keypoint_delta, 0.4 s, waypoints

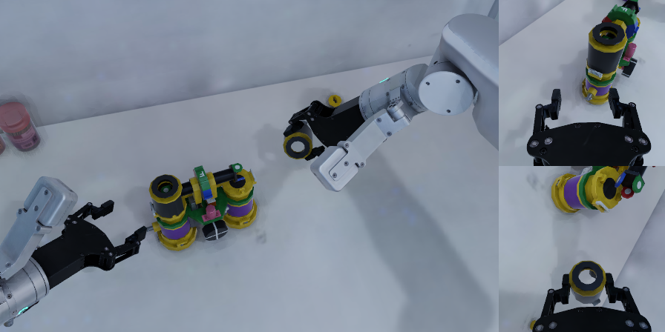R 84 634 454, -59 78 19, -66 -60 45, 44. L -178 634 314, 56 43 71, 78 0 -62, 58. Camera 744, 0 84 54, 100 0 0

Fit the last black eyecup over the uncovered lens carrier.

R506452507432448487500504460 L500500500504499497496500503
